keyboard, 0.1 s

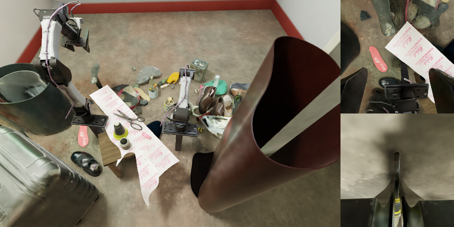R 138 1247 691, 9 99 -9, 26 6 96, 6. L -507 650 858, 6 88 47, 99 -1 -12, 87. Camera 1264, 0 84 55, 100 0 0

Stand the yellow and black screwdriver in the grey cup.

R> a17 r18 w4 e1 j3 x6
